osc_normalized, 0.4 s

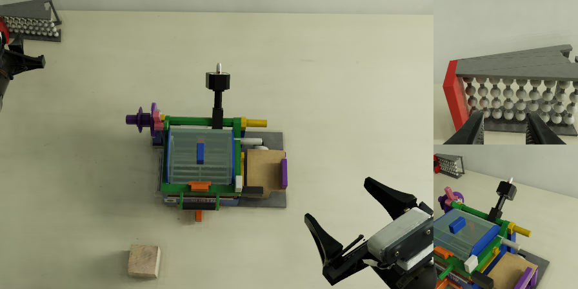R 182 -190 271, 81 50 -32, 52 -85 0, 99. L 588 406 79, 96 3 -28, 2 -100 -4, 30. Camera 3 2 849, 42 -3 -91, 0 -100 4

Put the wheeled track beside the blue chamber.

[0.000, 0.000, 0.000, 0.000, 0.000, 0.000, -0.99, -0.006, 0.114, -0.081, -0.032, 0.008, 0.070, 0.41]
